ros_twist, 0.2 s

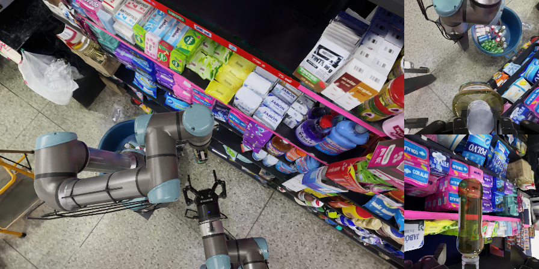R 225 91 1220, 71 68 -18, -69 72 1, 88. L 295 145 1273, 0 0 -100, 69 72 0, 35. Camera 142 32 2189, 20 13 -97, 55 -84 0

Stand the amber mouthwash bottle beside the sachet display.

right_twist: {linear: {x: 0.000, y: 0.000, z: 0.000}, angular: {x: 0.00, y: 0.00, z: 0.00}}
right_gripper: {position: 0.088}
left_twist: {linear: {x: -0.019, y: -0.005, z: 0.021}, angular: {x: -0.01, y: 0.00, z: -0.04}}
left_gripper: {position: 0.000}
